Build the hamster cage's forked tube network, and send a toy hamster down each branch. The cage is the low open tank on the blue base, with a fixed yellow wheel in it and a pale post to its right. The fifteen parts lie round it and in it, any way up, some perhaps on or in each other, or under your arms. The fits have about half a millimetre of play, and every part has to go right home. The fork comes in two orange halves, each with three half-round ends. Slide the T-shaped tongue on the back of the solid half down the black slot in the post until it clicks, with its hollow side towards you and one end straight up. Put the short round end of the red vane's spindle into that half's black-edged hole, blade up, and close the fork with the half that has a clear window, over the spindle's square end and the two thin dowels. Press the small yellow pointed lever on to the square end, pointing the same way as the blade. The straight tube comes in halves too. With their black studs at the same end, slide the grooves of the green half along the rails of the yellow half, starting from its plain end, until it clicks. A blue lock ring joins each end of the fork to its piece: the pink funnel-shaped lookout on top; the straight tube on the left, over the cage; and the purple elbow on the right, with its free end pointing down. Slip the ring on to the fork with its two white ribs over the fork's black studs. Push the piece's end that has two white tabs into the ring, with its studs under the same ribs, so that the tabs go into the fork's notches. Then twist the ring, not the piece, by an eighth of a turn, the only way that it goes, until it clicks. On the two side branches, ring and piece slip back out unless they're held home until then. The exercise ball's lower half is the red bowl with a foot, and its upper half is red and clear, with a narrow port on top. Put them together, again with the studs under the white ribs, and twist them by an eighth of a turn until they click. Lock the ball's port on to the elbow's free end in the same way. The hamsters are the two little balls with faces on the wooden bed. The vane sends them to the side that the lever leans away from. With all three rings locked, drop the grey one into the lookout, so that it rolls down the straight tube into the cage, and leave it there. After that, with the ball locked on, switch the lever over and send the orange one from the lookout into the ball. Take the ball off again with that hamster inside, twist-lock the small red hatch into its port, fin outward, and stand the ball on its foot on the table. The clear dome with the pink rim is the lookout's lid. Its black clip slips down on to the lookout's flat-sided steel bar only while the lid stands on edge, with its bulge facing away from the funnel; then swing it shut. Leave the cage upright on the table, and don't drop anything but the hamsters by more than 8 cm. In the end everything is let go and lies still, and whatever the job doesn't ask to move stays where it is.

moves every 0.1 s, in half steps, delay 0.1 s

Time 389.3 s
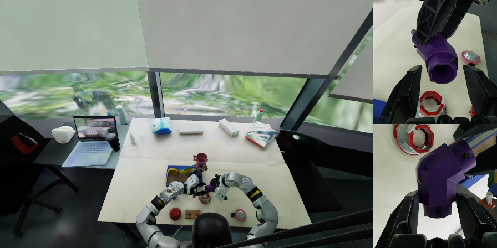C545 R541721353460587528418452532036e585684305 L532720346594531515520485403041e459706306

R496488502 L500508504
R496488502 L498506502
R496488504 L498504502
R496488502 L498504502
R496488502 L498504502
R494488502 L500504502
R496488502 L500504502
R496488502 L498504502
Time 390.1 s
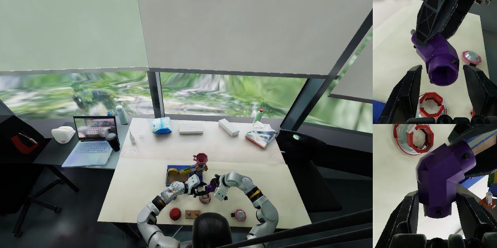C545 R541721353460587528418452532036e585684305 L533721346594532515520485403041e459707306

R496488502 L498504502
R496488502 L498504502
R496488502 L498504502
R496488502
R496488502
R496490502
R498492502
R498494502
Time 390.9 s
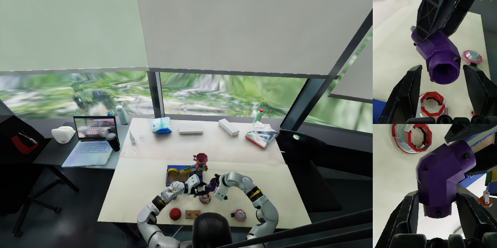C545 R540720353460587529418452531036e585684305 L533721347593532515521485403041e459707306

R498496500
R498496500
R498496500
hold
R498498500
R498498500
R498496500
R498496500
R498496500 L500500500500500498460
R496498500 L500500500500500498460
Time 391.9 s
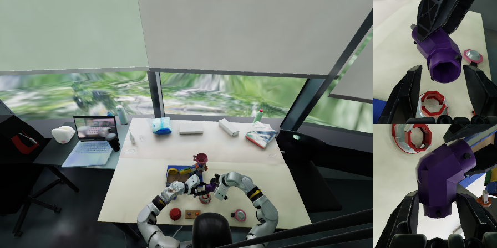C545 R540720353460587529418452531036e585684305 L533721347593533515521486403038e459706306

R498498500 L500500500500500498465
L500500500500500498465
L500500500500500498465
hold
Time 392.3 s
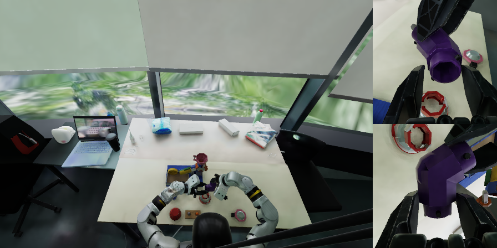C545 R540719353460587529418452531036e584684305 L532721347593533515521486403036e459707306

hold
hold
hold
hold
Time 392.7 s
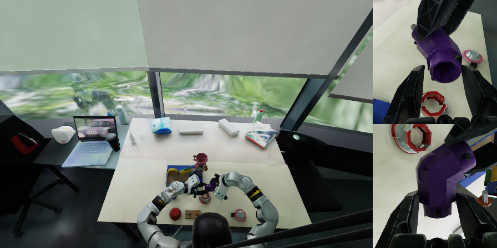C545 R540719353460587529418452531036e584684305 L532721347594532515520486403036e459707306

L500500500500500500514
L502500500500500500505
hold
hold
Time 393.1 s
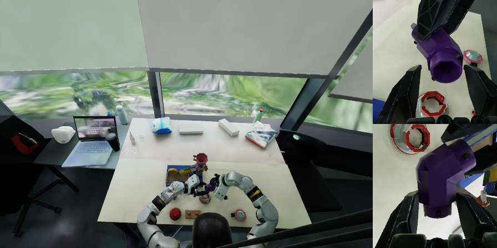C545 R540719353459587529418451531036e584684305 L532721347594532515520485403042e459707306

hold
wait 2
L496496500502498502500
L492492500504498502500
L494492498
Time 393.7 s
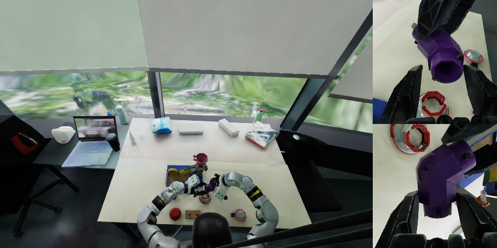C545 R540719353459587529418451531036e584684305 L532721347593532516521486403040e459707306

L498494498
hold
hold
hold
hold
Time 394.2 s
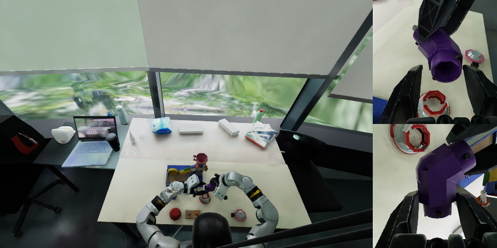C545 R540719353459587529418451531036e584684305 L532720347593533516521488403040e459706306

hold
L498498498
L496496498
L498496500500500500460
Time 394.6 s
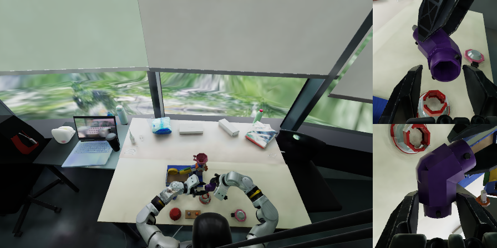C545 R540719353459587529418451531036e584684305 L531720347593533517522488403040e458706306

L500498500500500500460
L502500500500500500471
L502498500500500498471
L502498500500500498471
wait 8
R498498500500500500514
R498498500500500500511
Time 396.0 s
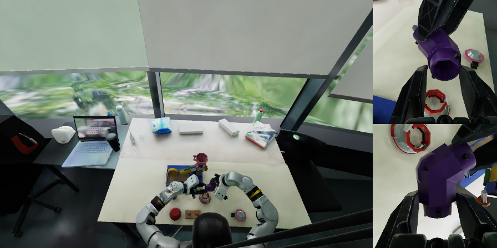C545 R540719353459587529418451531036e584684305 L531720347593533517522488403029e458706305

R498500500500500502508
hold
hold
hold
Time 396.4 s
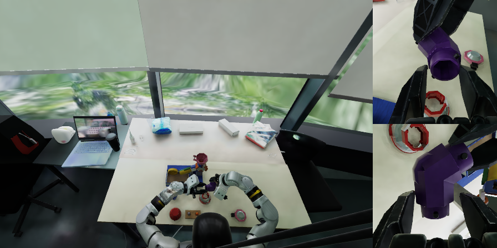C545 R540719354459586529419451531045e585684305 L531720347593532517521488403029e458706305

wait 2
R508488494
R516474489
R519462485
R515456485
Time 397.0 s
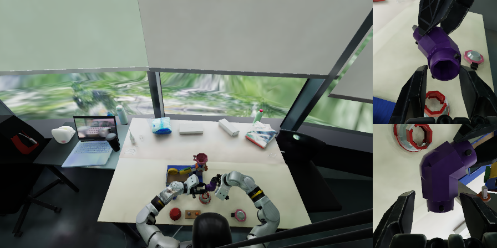C545 R542717353460587529418451532045e586683304 L531720347593532517522488403029e458706305

R508470490
R500484494
R498492498
R500492500
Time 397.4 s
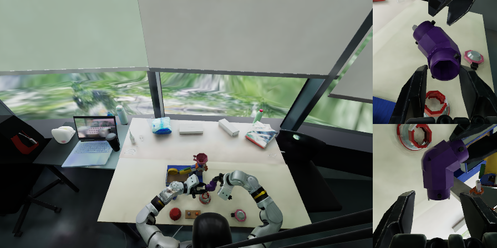C545 R544713351459587529418451531045e587681303 L531720347593532517522488403029e458706305

R498492500
R498494498
R498494500
R498494500
R500494500
R498494500
R498494500
R498494500
R498494498
R498494498
R498496500
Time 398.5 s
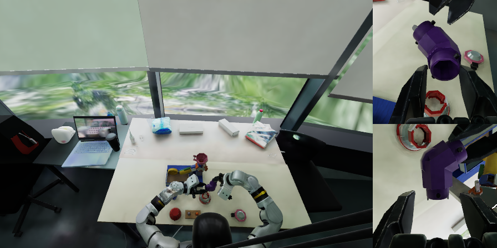C545 R543713351459587529418451531045e587681303 L531720347593532517522488403029e458706305

hold
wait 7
R496500496488506509500 L485516487510490496490
R490502494477512519500 L471532473522482491490
R486502495469518525500 L464526466533480486490
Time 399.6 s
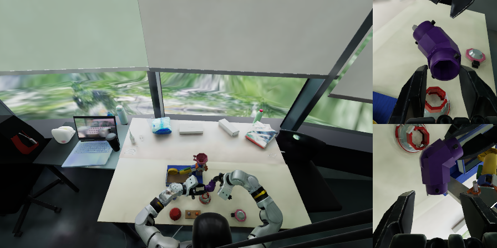C545 R543712351457586527420450534045e586681303 L529723346593532521526488404029e457708302

R486506493465518528500 L471506471539480484490
R486508493465518528500 L469492481541480484490
R486508493465518528500 L469488485539478482490
R486506493465520526500 L468480494539478482490
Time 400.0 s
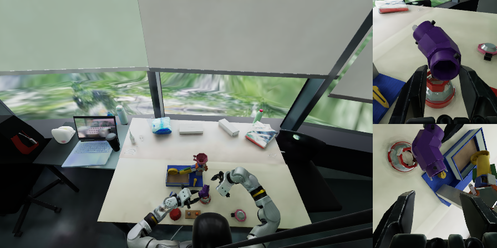C545 R540712350445582516434446552045e585683305 L522728341590519539539504408029e451713289

R486506493465520528500 L468476496539478484490
R486506493465518528500 L466470502537478484490
R484506493465518528500 L462468508535478484490
R484502495465518528500 L463458514535478484490
